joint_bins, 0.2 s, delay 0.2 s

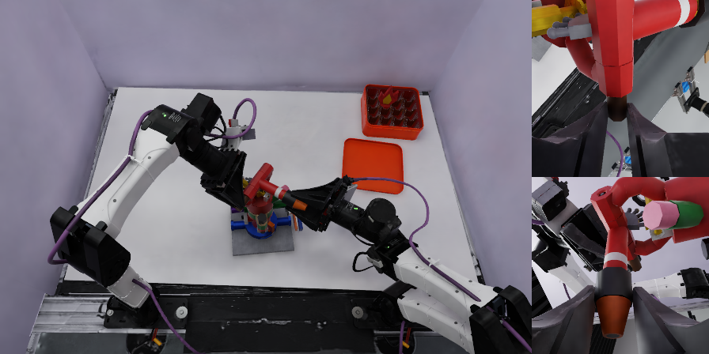R joints 31 54 15 40 -27 112, 199 -54 252, 51 86 1, -30 19 -94, 32. L joints -29 92 94 -79 41 -6, 194 71 257, -16 -65 -75, -41 -64 64, 17. Camera -166 15 965, 51 0 -86, 0 -100 0

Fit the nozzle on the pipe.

127 129 128 129 126 127 125 128 129 129 129 129 128 0
